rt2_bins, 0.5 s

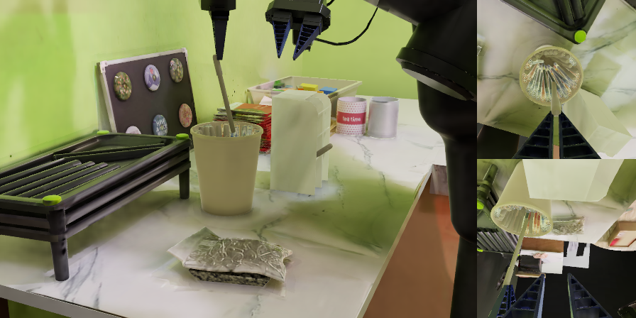R 353 -104 272, -4 66 -75, -98 -17 -9, 27. L 425 23 281, 9 -9 -99, 57 -81 13, 8. Camera -77 886 383, 45 -85 -28, -88 -47 1

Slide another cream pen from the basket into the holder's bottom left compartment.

0 148 146 147 113 159 131 187 106 98 141 111 119 115 255
